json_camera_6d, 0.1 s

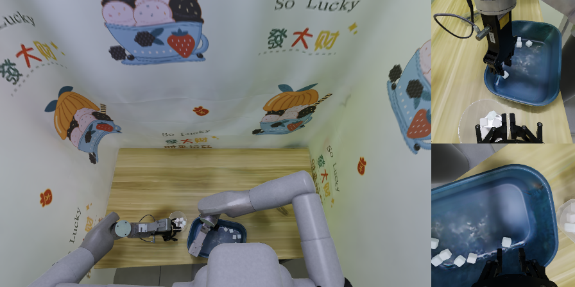R -32 365 1180, -8 48 88, -89 -43 15, 27. L -160 366 1140, 76 18 62, 11 91 -41, 5. Camera 1272, -2 -47 -88
{"right": {"position": [-0.032, 0.365, 1.180], "rotation": [-0.453, 0.765, -0.458, -0.888, -0.435, 0.153], "gripper": 0.027}, "left": {"position": [-0.160, 0.366, 1.140], "rotation": [0.635, -0.380, -0.673, 0.111, 0.907, -0.407], "gripper": 0.005}}

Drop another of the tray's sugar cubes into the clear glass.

{"right": {"position": [-0.032, 0.365, 1.180], "rotation": [-0.452, 0.766, -0.457, -0.888, -0.433, 0.153], "gripper": 0.028}, "left": {"position": [-0.160, 0.366, 1.140], "rotation": [0.635, -0.379, -0.673, 0.111, 0.907, -0.406], "gripper": 0.000}}
